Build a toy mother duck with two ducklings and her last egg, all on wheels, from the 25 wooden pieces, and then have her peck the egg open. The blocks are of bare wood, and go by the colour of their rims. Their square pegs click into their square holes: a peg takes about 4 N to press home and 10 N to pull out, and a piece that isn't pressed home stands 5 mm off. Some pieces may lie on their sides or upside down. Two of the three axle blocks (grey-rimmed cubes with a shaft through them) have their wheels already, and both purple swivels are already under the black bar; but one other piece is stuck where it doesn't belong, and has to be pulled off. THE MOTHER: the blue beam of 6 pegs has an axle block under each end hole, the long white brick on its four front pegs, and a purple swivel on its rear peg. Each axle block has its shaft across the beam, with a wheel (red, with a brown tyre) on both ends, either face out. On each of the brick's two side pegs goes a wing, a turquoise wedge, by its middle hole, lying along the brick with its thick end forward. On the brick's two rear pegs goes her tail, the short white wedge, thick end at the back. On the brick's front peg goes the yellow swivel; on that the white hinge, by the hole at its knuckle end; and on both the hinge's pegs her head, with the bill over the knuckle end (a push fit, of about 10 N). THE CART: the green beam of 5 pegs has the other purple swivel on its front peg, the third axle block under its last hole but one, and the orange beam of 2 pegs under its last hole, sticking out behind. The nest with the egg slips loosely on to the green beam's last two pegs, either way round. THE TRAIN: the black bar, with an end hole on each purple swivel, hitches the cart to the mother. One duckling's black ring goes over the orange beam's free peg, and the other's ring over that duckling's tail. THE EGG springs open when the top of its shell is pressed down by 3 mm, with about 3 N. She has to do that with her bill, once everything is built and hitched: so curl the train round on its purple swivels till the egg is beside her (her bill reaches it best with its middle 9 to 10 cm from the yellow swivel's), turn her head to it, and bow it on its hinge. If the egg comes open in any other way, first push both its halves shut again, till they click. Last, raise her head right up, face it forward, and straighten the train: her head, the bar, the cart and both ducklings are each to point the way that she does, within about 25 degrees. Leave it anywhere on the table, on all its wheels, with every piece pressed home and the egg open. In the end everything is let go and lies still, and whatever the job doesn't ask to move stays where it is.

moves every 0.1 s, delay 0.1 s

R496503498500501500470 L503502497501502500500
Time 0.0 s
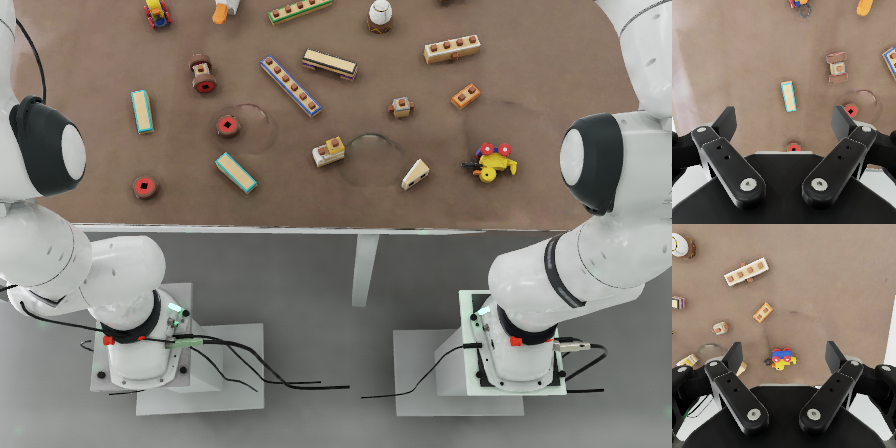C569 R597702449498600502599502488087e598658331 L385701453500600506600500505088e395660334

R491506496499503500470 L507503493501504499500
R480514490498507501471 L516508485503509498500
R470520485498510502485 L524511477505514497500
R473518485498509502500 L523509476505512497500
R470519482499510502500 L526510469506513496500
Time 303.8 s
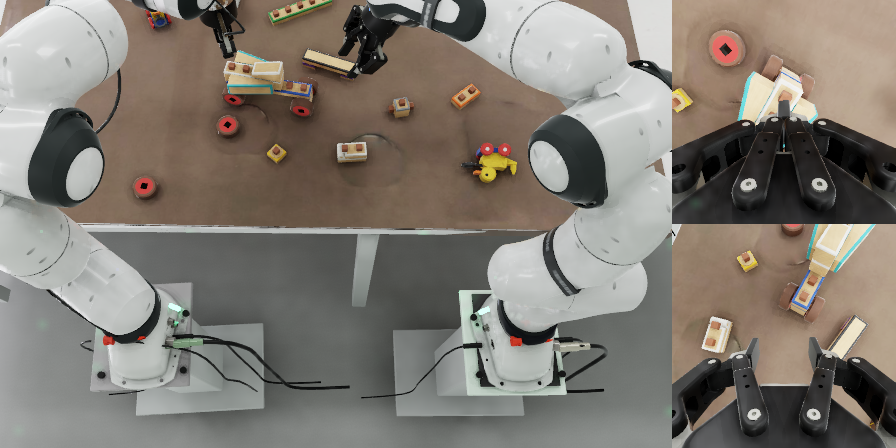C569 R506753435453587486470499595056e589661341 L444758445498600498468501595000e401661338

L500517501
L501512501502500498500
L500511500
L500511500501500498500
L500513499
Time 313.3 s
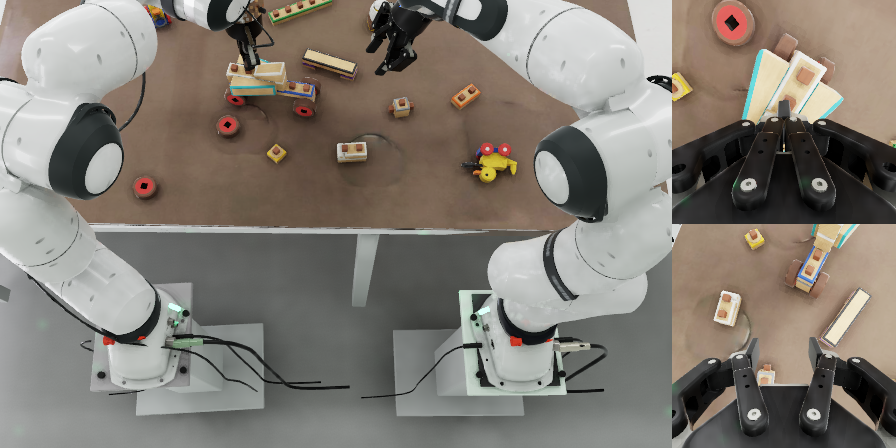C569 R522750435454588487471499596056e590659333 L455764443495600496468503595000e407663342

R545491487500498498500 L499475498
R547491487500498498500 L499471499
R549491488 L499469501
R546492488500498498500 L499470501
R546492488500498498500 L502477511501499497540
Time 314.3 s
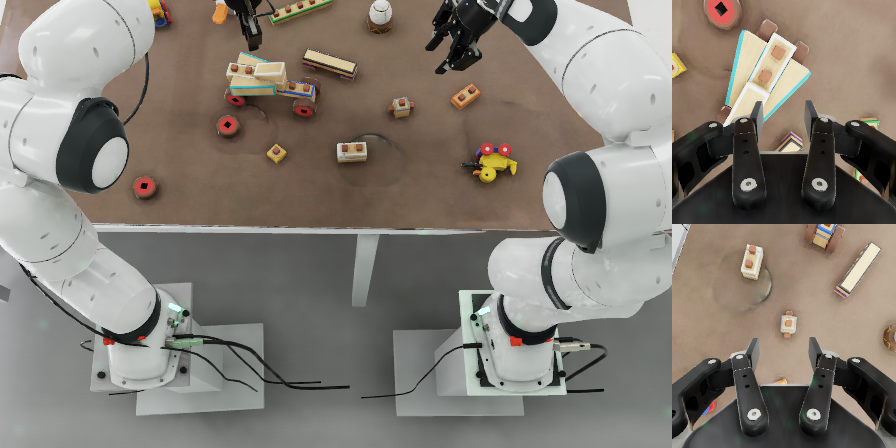C569 R551744431456589490473497596056e591657321 L457753452498600499465501594048e408664346

R512501493499497496500 L521523550502500491500
R511502493499497496500 L521520550503501491500
R511502493499497496500 L520519550503501491500
R511502493499497496500 L521517550504501491500
R509501495499497497500 L520517549504500491500
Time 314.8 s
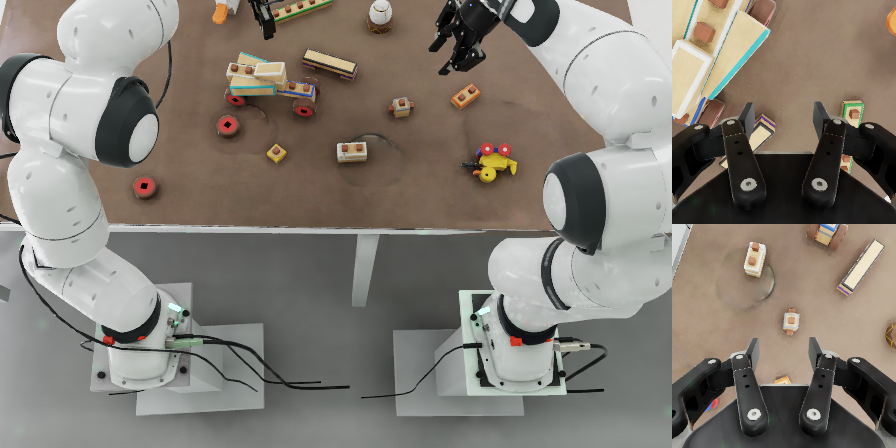C569 R552744430457589489472498596056e591657320 L463762468505600501462501593057e414671358

R506500497 L520517550504500491500
R502500499 L521517550504500490500
L520516551504501490500
L520517551504501490500
L520517550504501491500
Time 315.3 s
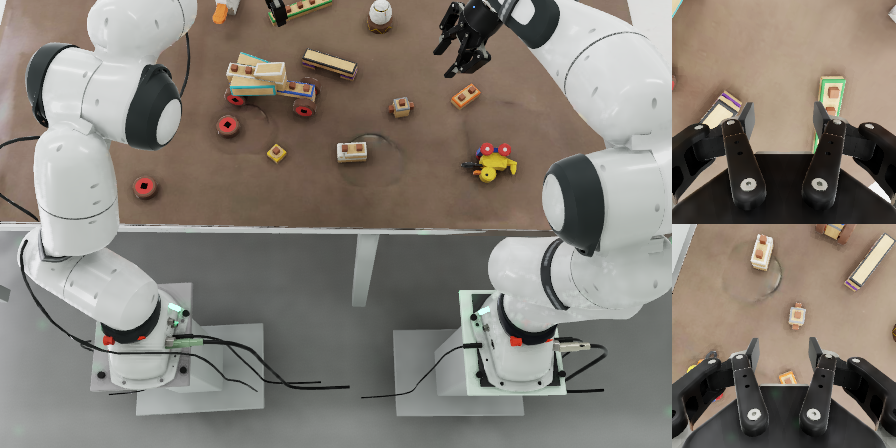C569 R554744429459590487470499595056e591657320 L469769483513599505460501592057e419680369

L519515547504500492500
L516511539504501493500
L515509533503501493500
L513507528503501493500
L512505524503501494500
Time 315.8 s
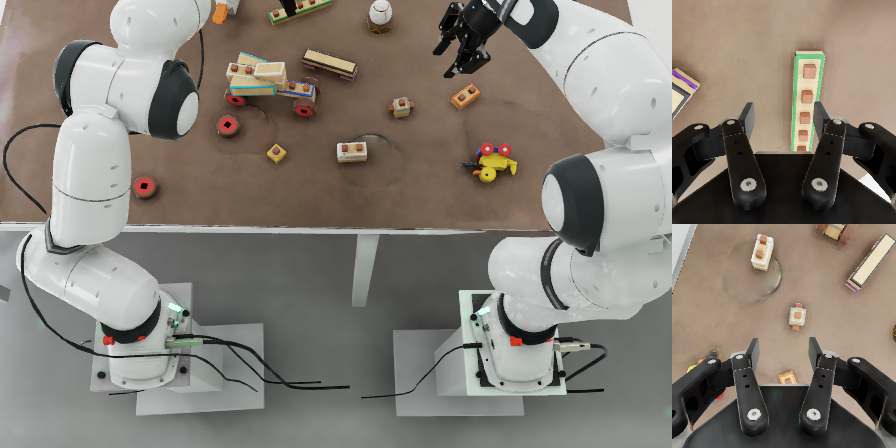C569 R554745429459590487470499595056e591657320 L473776496517598507459501591057e421691379

L510504521503502494500
L509502519503502494500
L509502517503502495500
L507500514503502495500
L507500513503502495500
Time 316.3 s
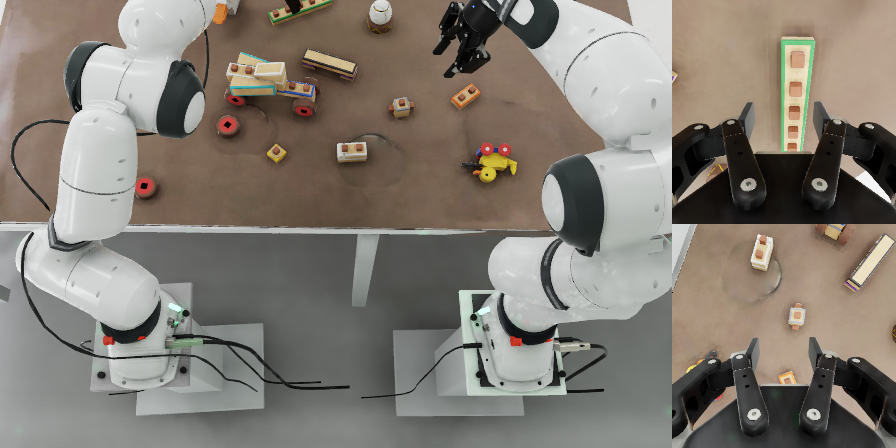C569 R554744429459590488470499595056e591657320 L475779500519598508458501591057e422696382

L507501512502502495500
L507502512502502495500
L506501511502502496500
L505500509502502496500
L505498507502502496500
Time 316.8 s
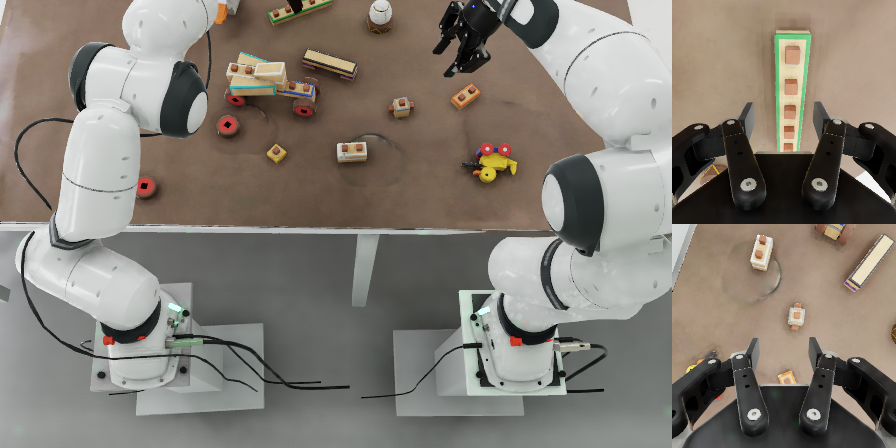C569 R554744429459590488470499595056e591657320 L476781502520598509458501591057e423698384

L504496506502502496500
L504495506502502496500
L504495506502502496500
L503496506502501497500
L501498504
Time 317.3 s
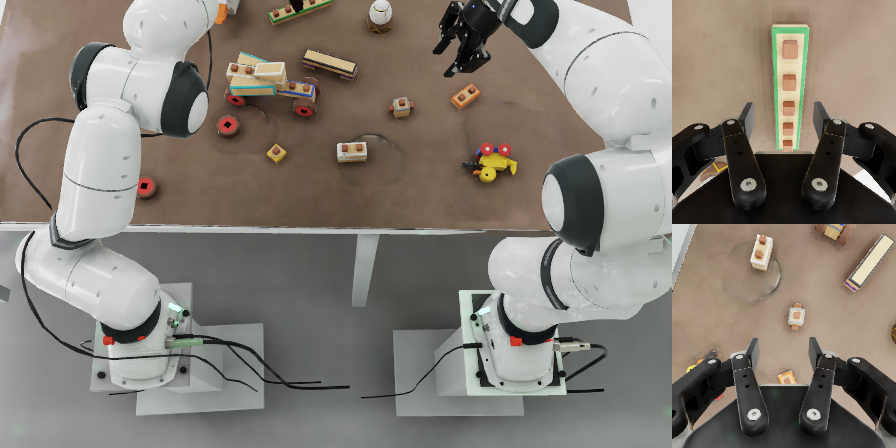C569 R554744429459590488470499595056e591657320 L477780503522597509459501591057e423699384

L501499502
hold
hold
hold
hold
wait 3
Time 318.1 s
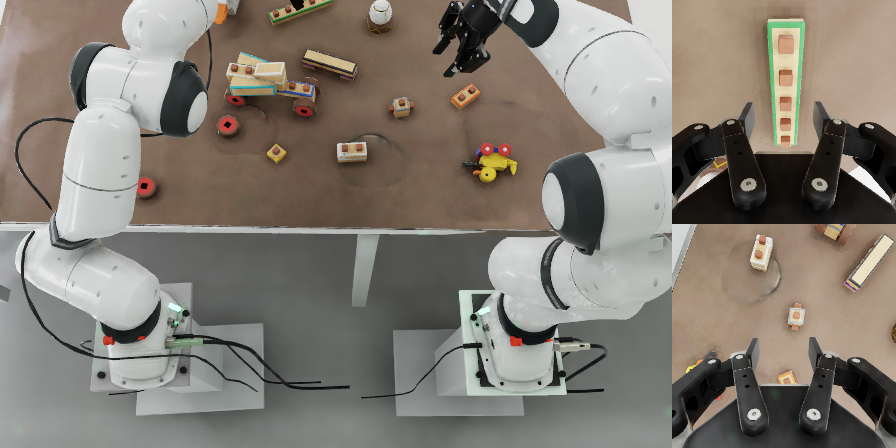C569 R554744429459590487470499595056e591657320 L477780504524597510459500591057e422699384

hold
L500503500
L501506501
L503512502
L504516502
L505516502
L505514503
L504512503
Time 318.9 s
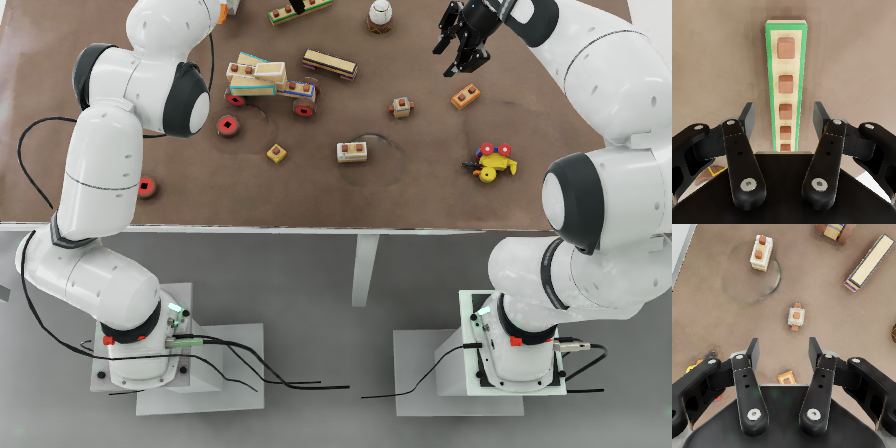C569 R554744429459590487470499595056e591657320 L478784504523597510459500591057e423701385

L504509503
L504508503
L504507502
L504507502
L504507502
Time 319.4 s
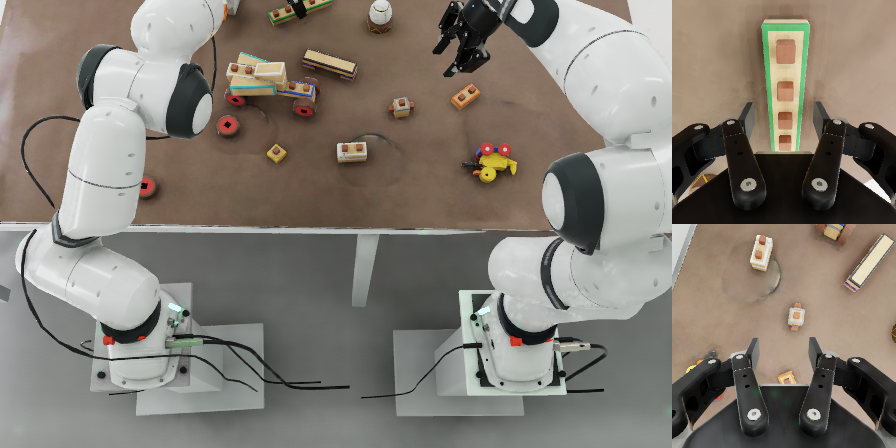C569 R554744429459590487470499595056e591657320 L479788505523597510459500591057e424703386

L504504502
L503502502
L503500502
L503499501
L502499501
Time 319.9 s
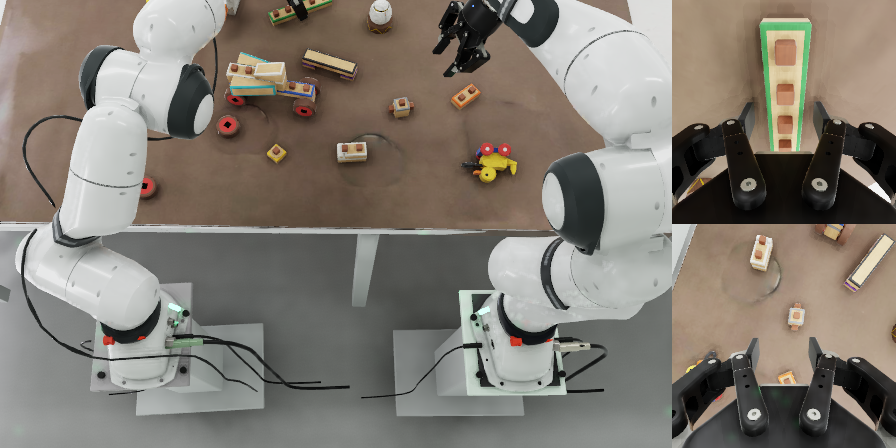C569 R554744429459590487470499595056e591657320 L479790505523597510459500591057e424704387

L502500500
hold
hold
L501500500500500500460
L500500500500500500460
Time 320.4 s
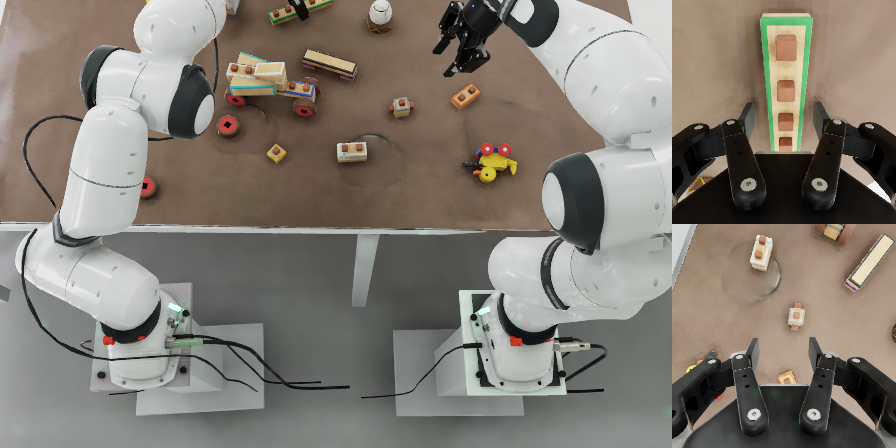C569 R554744429459590487470499595056e591657320 L480790505524597510459500591056e424704387

L499500500500500500460
L499500500500500500462
L498500500500500500469
L498500500500500500469
L498500500500500500469
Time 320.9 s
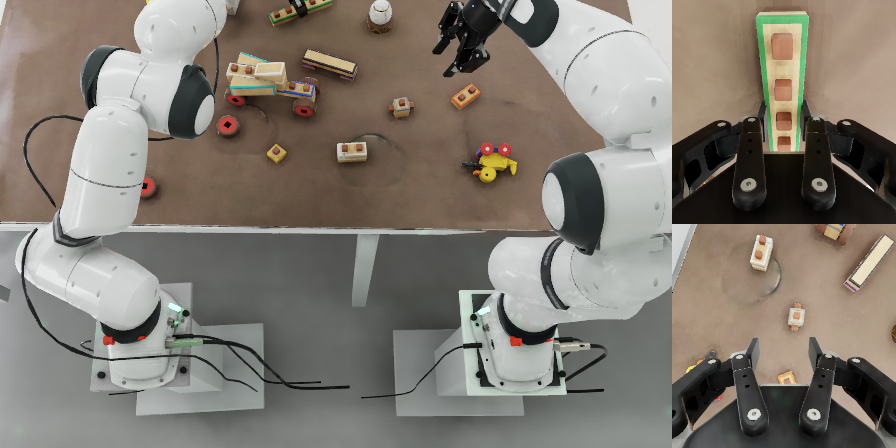C569 R554744429459590487470499595056e591657320 L480790505524597510459500591031e424704387

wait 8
L500496499
L500491499
L500480499
L500468499
L502457495
L502450490
L510456478498501501490
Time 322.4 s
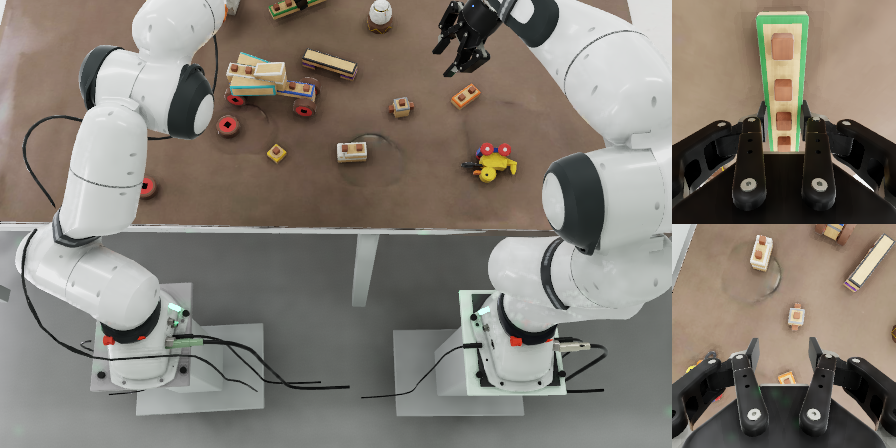C569 R554744429459590487470499595056e591657320 L481783507525596512460499592031e424703386

L518464467498502501490
L525479457497502502490
L528490450497503502490
L527497447497502502490
L517497459
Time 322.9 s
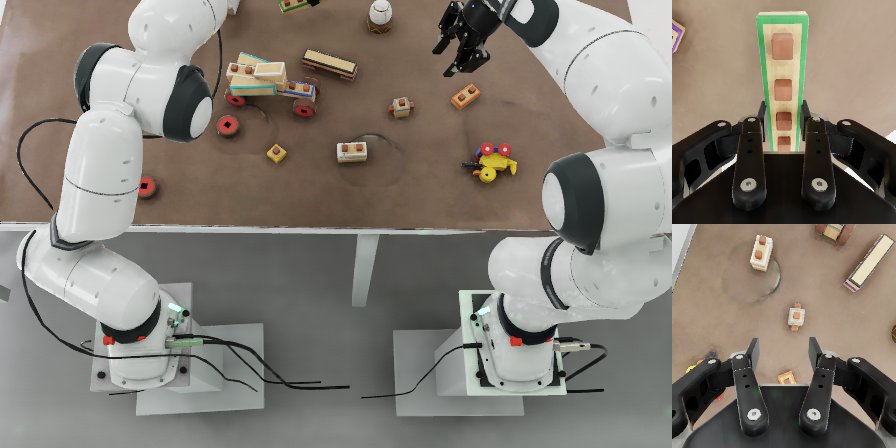C569 R554744429459590487470499595056e591657320 L489774498526596510465500594031e425697381

L516497460499500502490
L517495459
L522495455499500502490
L517494461
L518494459500501502490
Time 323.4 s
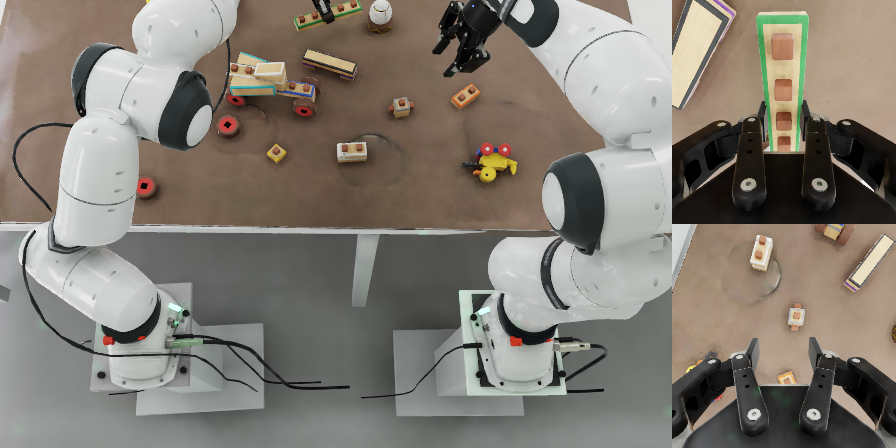C569 R554744429459590487470499595056e591657320 L498775486527596508468501595031e428690375

L519495458500501502490
L522495455500501503490
L516495462
L517496461501501503490
L517497461501501503490
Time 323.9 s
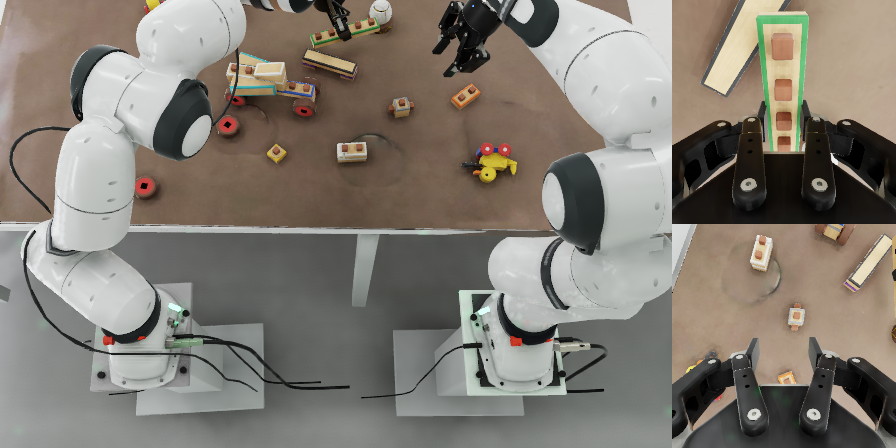C569 R554744429459590487470499595056e591657320 L508775474528596506472503596031e429686370

L520499457501502503490
L514498464501501504490
L515500463502501504490
L515501463502501504490
L517503461502501504490
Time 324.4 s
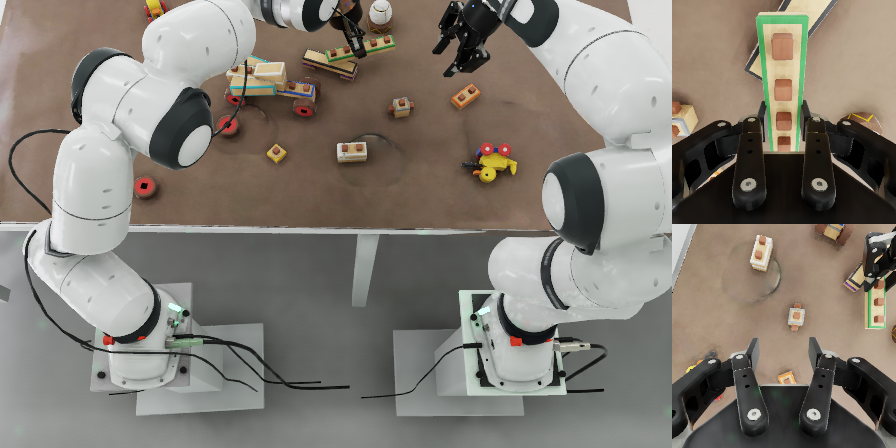C569 R554744429459590487470499595056e591657320 L517777463529596504475503597031e431683366

L517508461502502504490
L514510465502501504490
L508508473502501503490
L502510482502500503490
L497511487502499503490
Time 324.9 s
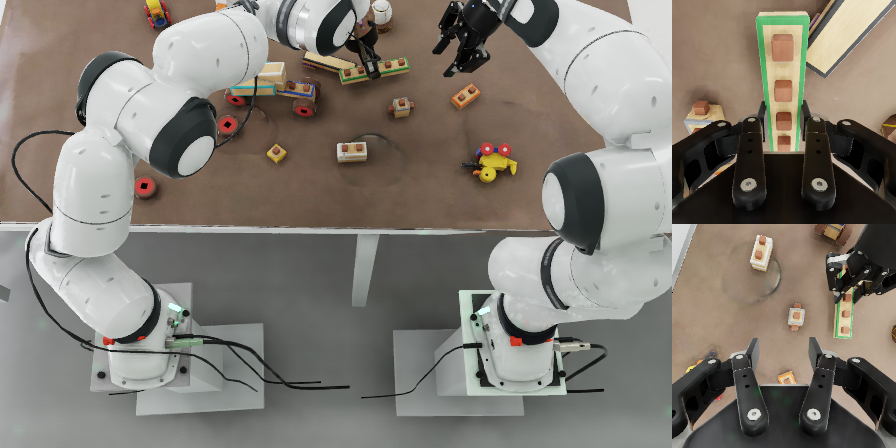C569 R554744429459590487470499595056e591657320 L524782453529596503478503598031e433682363

L496514488501499504490
L496516488501499504490
L497516488501500504490
L497516489501500504490
L497517490501500504490
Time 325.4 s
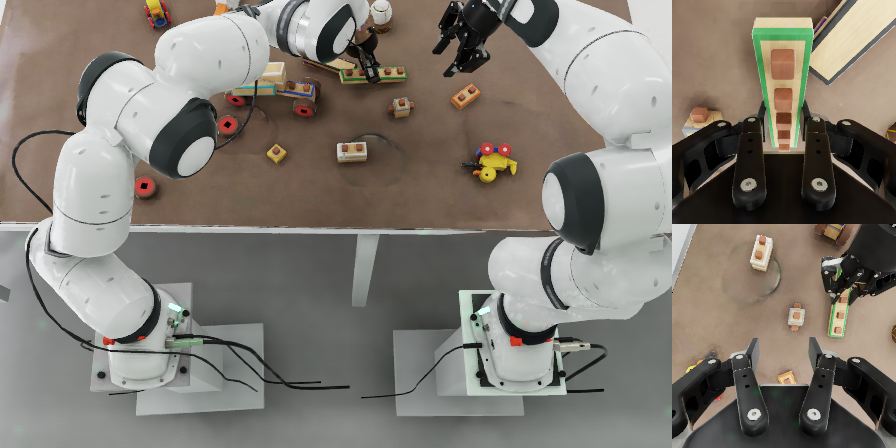C569 R554744429459590487470499595056e591657320 L524784452529596504478502597031e433682363

L497517490501500504490
L497519490501500504490
L496522490500500504490
L496522490500500504490
L496522489500500504490
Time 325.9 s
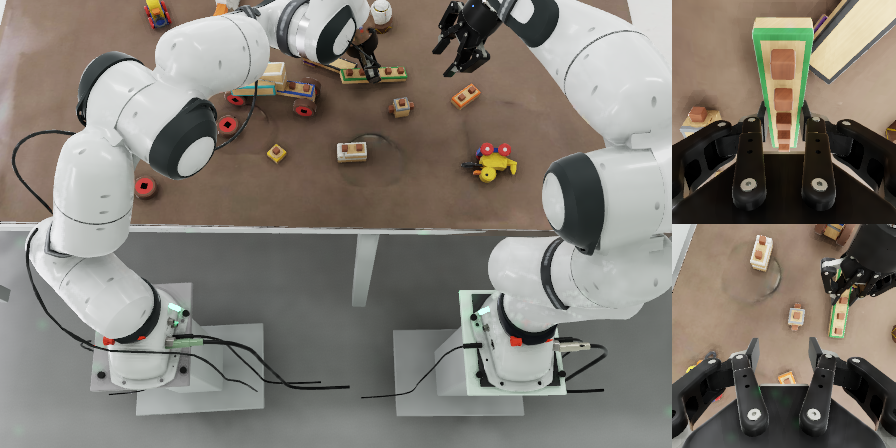C569 R554744429459590487470499595056e591657320 L524784453529595505478502597031e433682362

L496522489500500504490
L496521489500500504490
L496521489500500505490
L495521489499500505490
L495521489499500505490
L495521489499500505490
R498505503501501499500 L498510494500500502490
R496509507 L500499500500500500490
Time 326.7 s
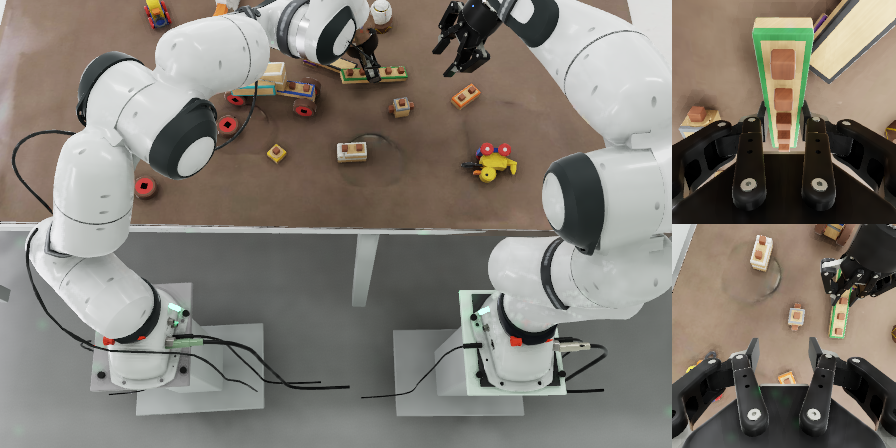C569 R554744429459590487470500595056e591657320 L525784453529595506478501597031e433682362

R492520517501502497500
R488531526502502495500
R486534527501502495500
R483539530501501495500 L501499498500500500524
R482540534500501496500 L502499498500501500524
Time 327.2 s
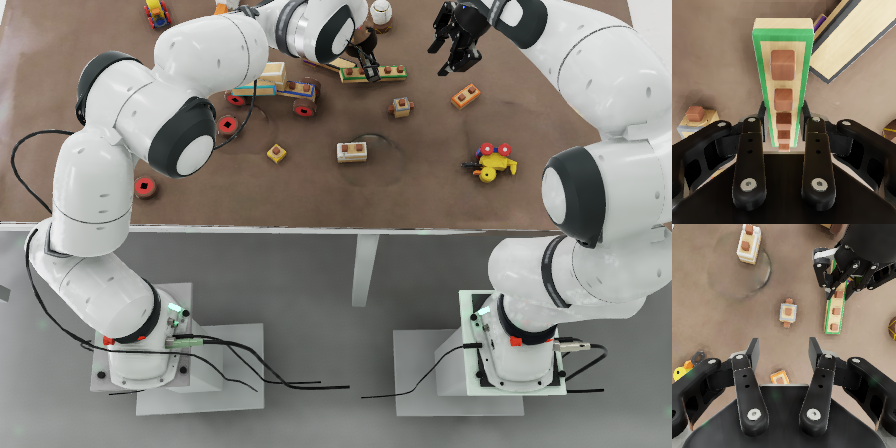C569 R552750433463592490472499596056e591657324 L524784453530595505477502597031e433682363

R481540538501502495500 L501500498500501501524
R483531532500501497500 L500500499501501501515
R482532533500501497500 L498497500
R482534534501501497500 L497494500
R480538538501502496500 L496492500
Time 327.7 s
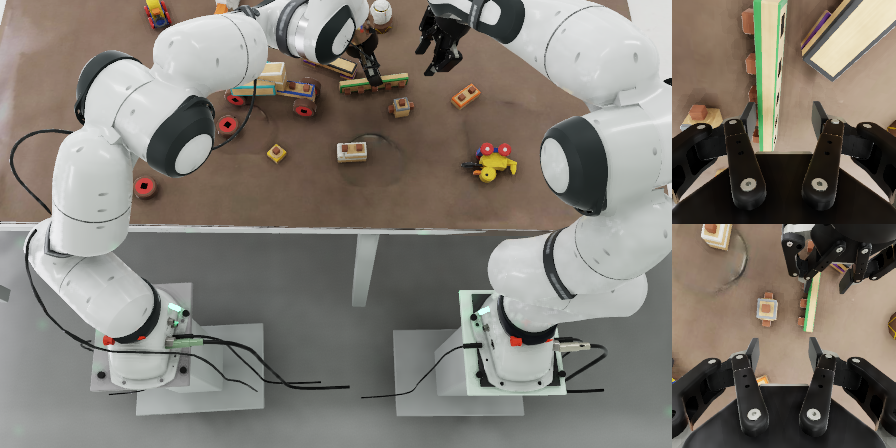C569 R548761442469595492473500596056e593659336 L525784453530595505478502598055e432682363

R482531530 L496492500
R480534529500501498500 L493481499
R481537530501501498500 L490470498
R484531525 L490470497
R484528520 L485462494
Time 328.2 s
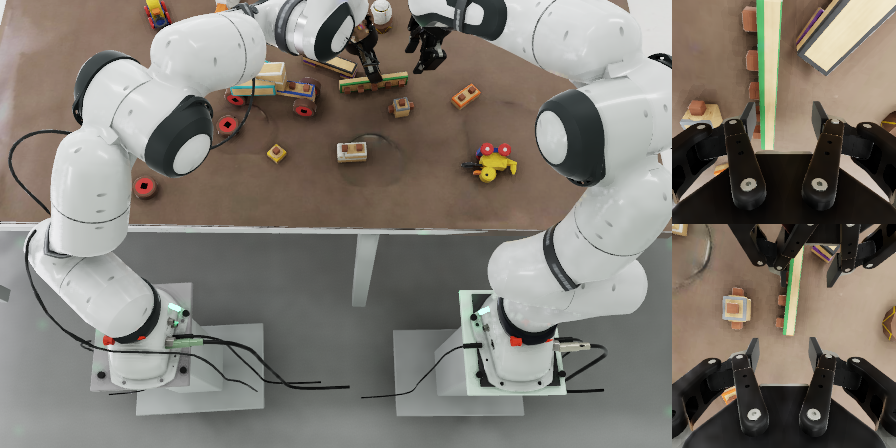C569 R544771451474596494475500597056e593663348 L525781454531595506478501598055e432681363

R487524515500501500500 L482457492
R491517512 L483465492
R493512510 L481461491
R494508508 L480459490498499502500
R495507508 L482467490498499502500
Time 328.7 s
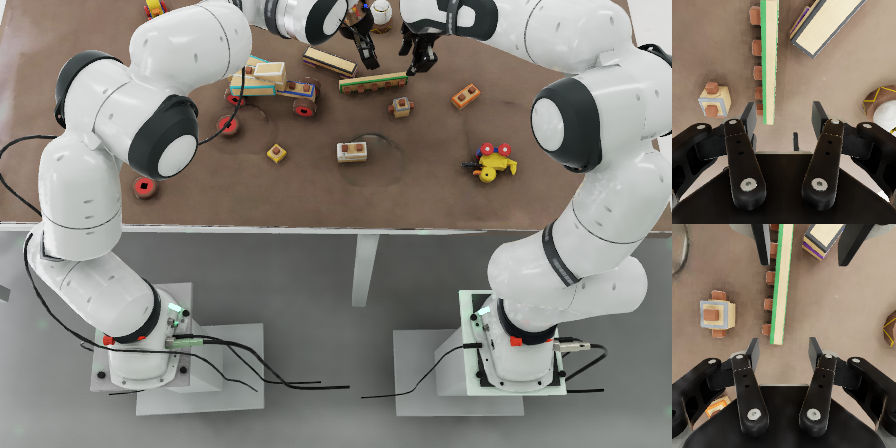C569 R541777454475597494476500597056e593665353 L522768454532595506479501598055e428677359

R495507507 L479463490498500503500
R495507507 L477461490499500503500
R495507506 L470465487499504504500
R496506505 L464468484500509504500
R497503503 L455481479501515505500
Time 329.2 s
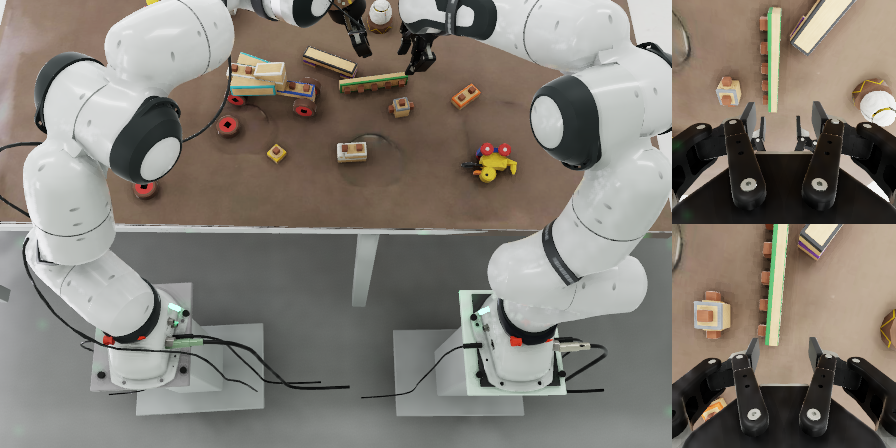C569 R541778455475597494476500597056e593666355 L516756452531595505480501598055e423673355

R498501501 L448492475502520506500
L456499476501517506500
R501498499 L455501474501518506500
R501498499 L454501472501520506500
R502498499 L460500475501517505500
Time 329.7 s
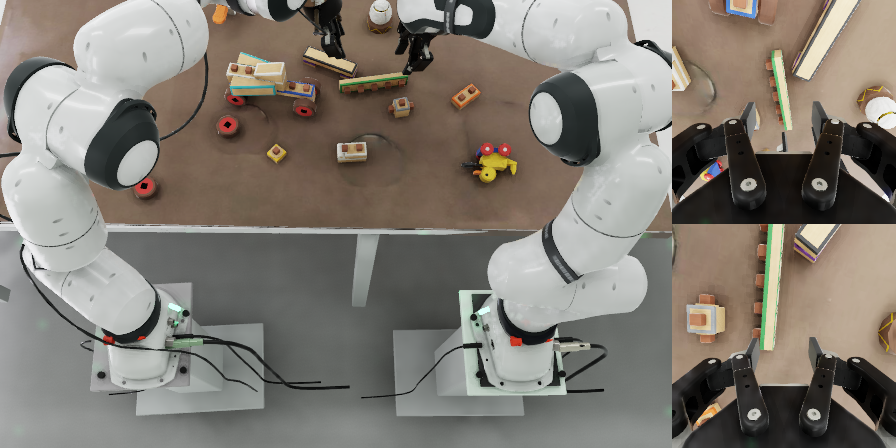C569 R539779456474597494476500597056e593667356 L503754448526596502501497600055e417668350

R502498498 L456498474501518505500
R502499498 L452497472502520506500
R502499498 L459496475501518505500
R502499498 L456495473501519505500
R502499498 L453495472502521505500
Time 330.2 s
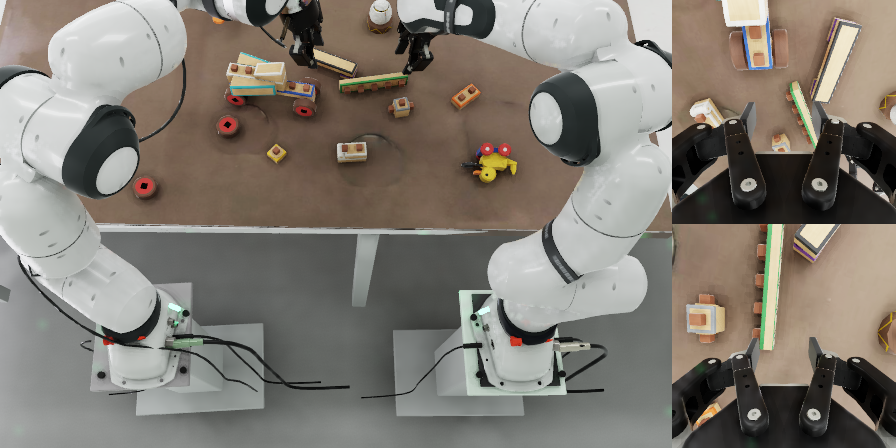C569 R539779456474597494476500597056e593667356 L490755443521598499524496597055e411665345

R502499498 L459496475501517505500
R501499498 L455497474502518505500
R501499498 L452497473502520506500
R501499498 L459498476501517505500
R501499498 L456498474501518505500
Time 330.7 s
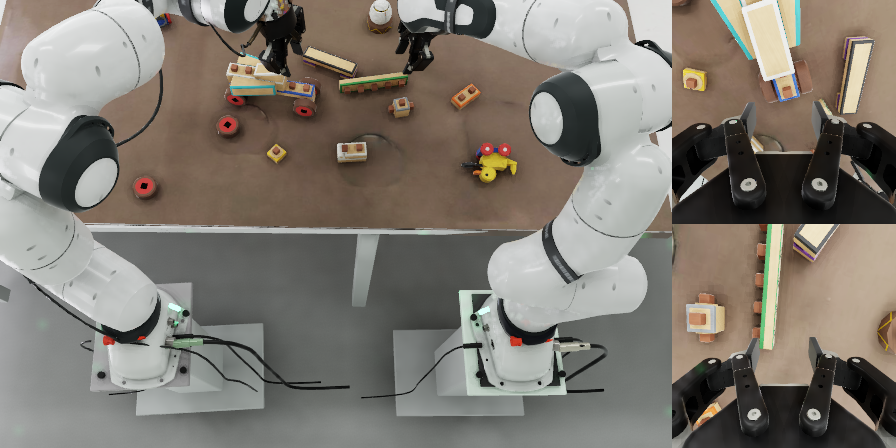C569 R540779456474596494476499597056e593667356 L478755437515599498547495588055e406662339

R501499498 L453499473501520505500
R501499498 L459499476501517504500
R501500497 L457504475501518504500
R501501497 L454508474501520504500
R501501497 L459509475501518504500
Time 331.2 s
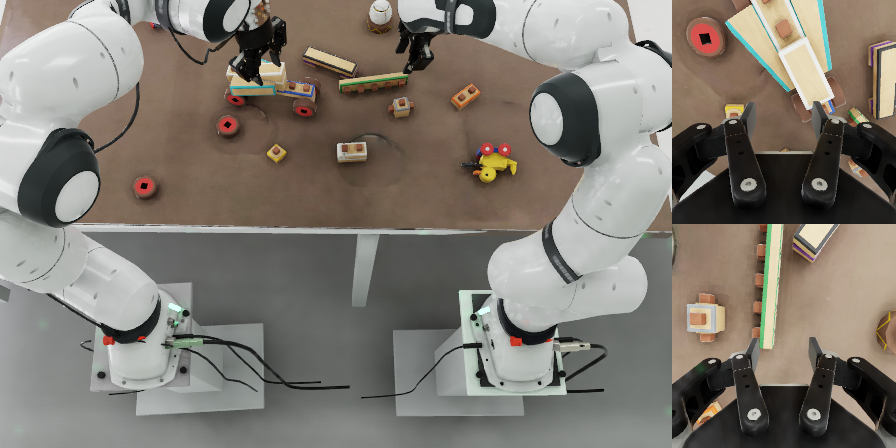C569 R540778456475597495476499597056e593667356 L465757432510600497565496576055e402660332

R501501498 L459513476502517504500
L460517477503517504500
L462519479503517503500
L471513483502513501500
L474511485502511501500
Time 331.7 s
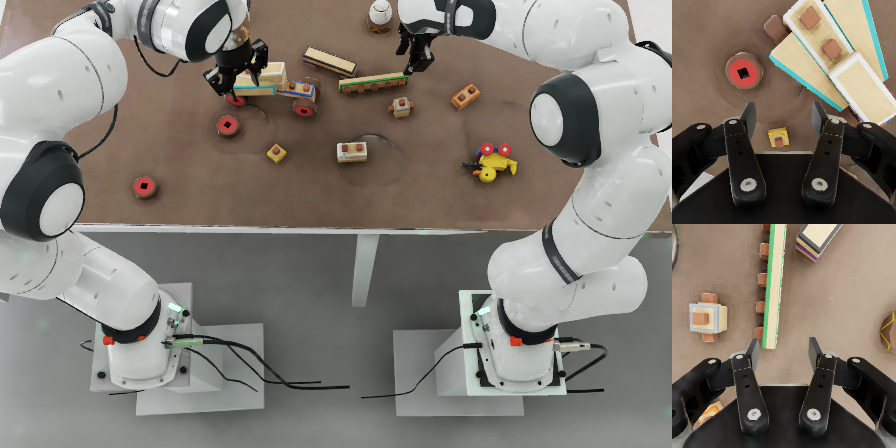C569 R540779455475597494476500597056e593667356 L452764426503600497580499560055e398659327

L476509487503510501500
L478509488503509501500
L479508488502508501500
L481506489502507501500
L483503491502506500500
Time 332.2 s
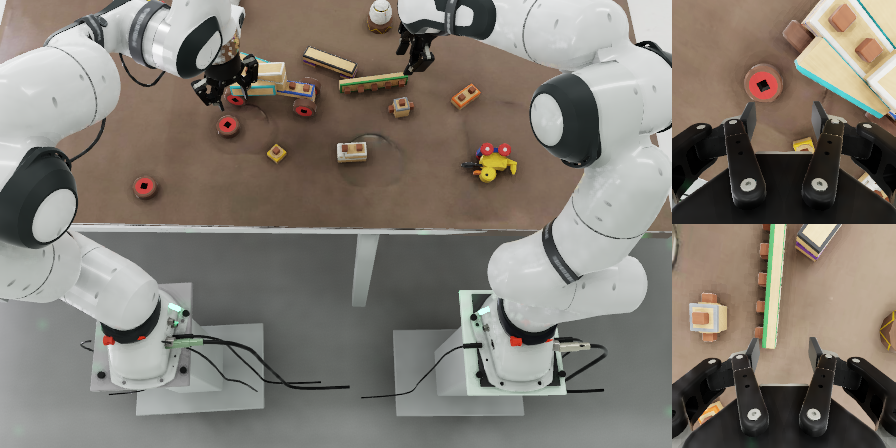C569 R540779455475597494476500597056e593667356 L446769423501600497586501550055e396659325

L485502492502506500500
L486501492502505500500
L486501492502505500500
L486501492502505500500
L488500493502503500500
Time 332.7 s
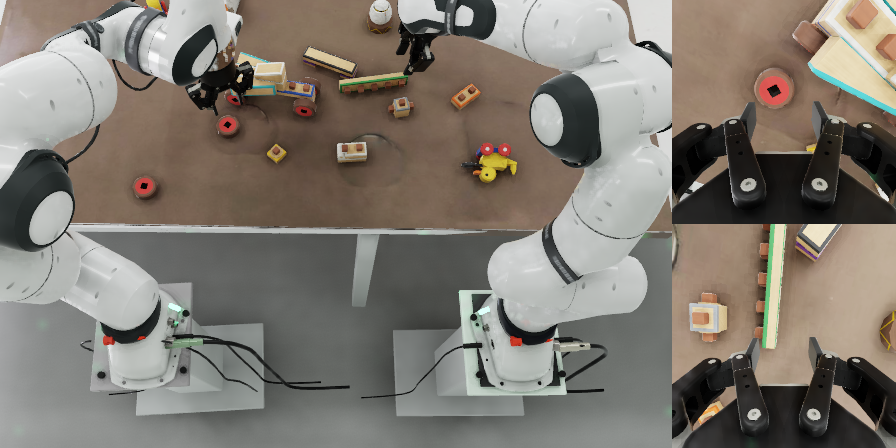C569 R540779455475597494476500597056e593667356 L443771422499600498589502545055e395659324

L490498494
L492497495
L493496496
L493495496
L494496496
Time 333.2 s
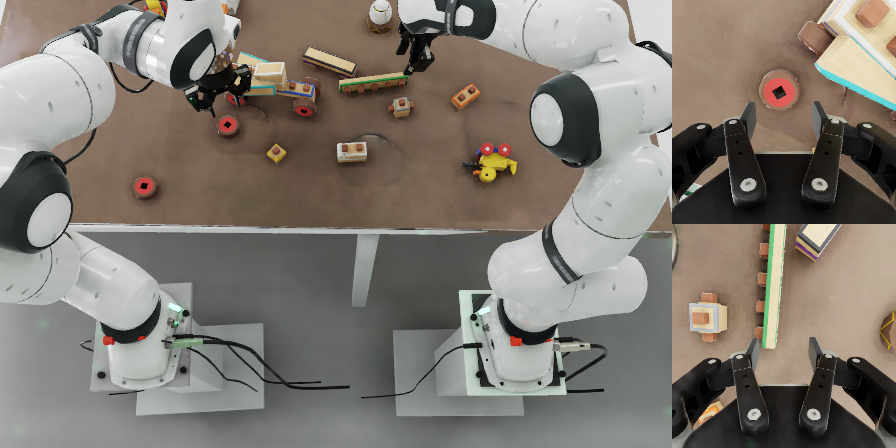C569 R540779455475597494476500597056e593667356 L441772421499600499590502544055e395659323

L496497496
L499498497
L501500498
L503501500
L503501501
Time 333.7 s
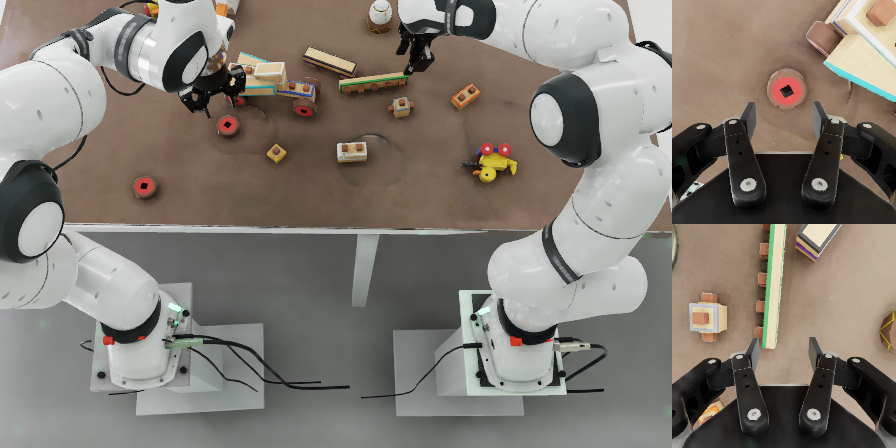C569 R540779455475597494476500597056e593667356 L439771420500600500590500543055e393659320

L502501502
L501501502
L501501502
L501501502
L501501502
L501501502
L501501502
L501501502
L501501502
L501501502
L501501502
L501501502
L501501502
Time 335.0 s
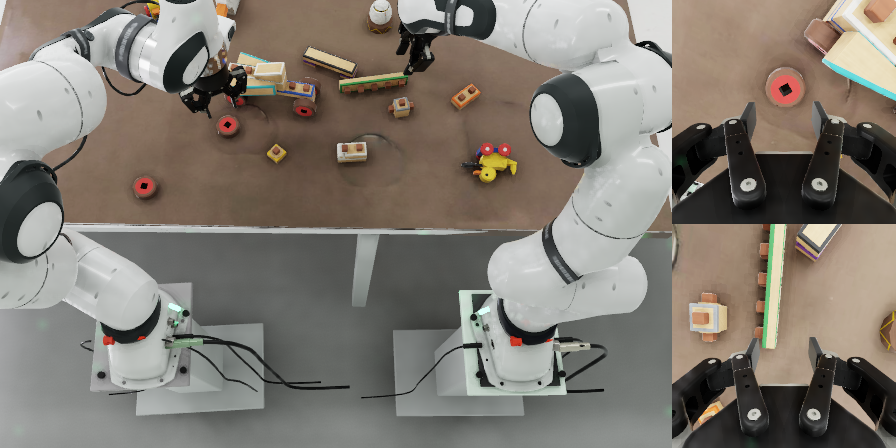C569 R540779455475597494476500597056e593667356 L440771420500600500590500543055e393659320

hold
hold
hold
hold
hold
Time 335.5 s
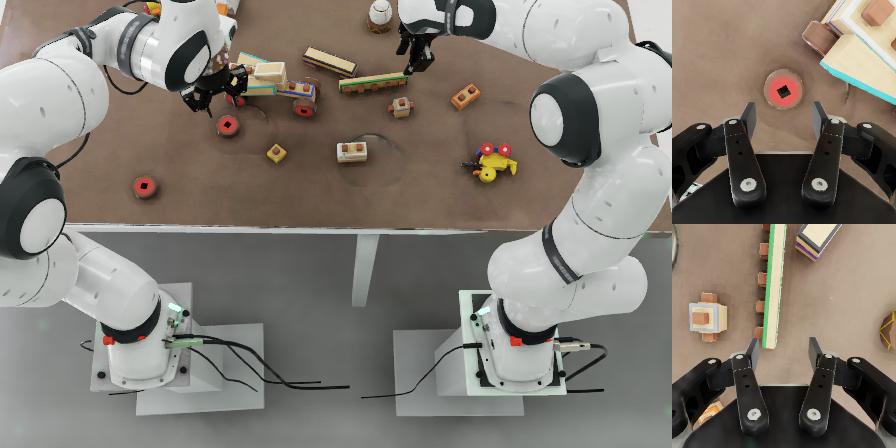C569 R540779455475597494476500597056e593667355 L440771421499600500590501543055e393659321

hold
R502494500501498501500 L504496500500498499500
R504489499502496501500 L509494502499496499500
R509475498504492502500 L521486506499491498500
R513462495506488502500 L532479509498486497500
R516453492506486503500 L541476510496483496500
R517449489507485503500 L546475510495482495500
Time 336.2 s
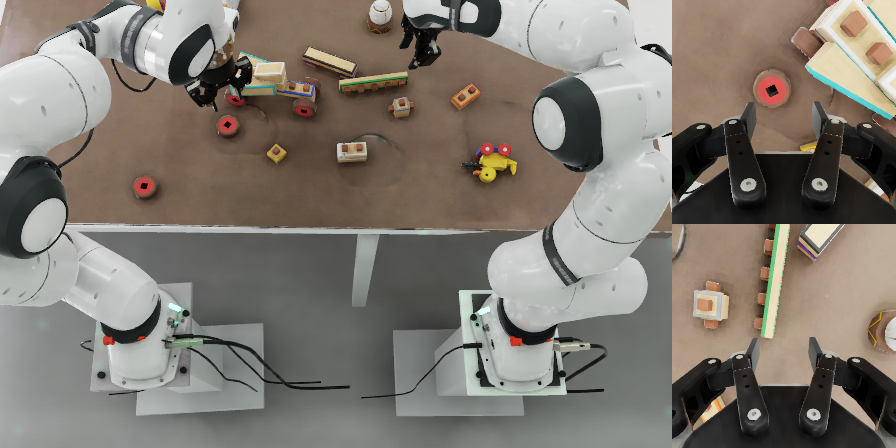C569 R543773457474597497468495595056e594665352 L444767423500600502586499552055e394659322

R516453487506485503500 L546479509495483494500
R516455486506485503500 L545483509494483493500
R515457486506485503500 L546486509494482493500
R515460488506485503500 L543487508494483493500
R515459488507485503500 L545490509494483493500
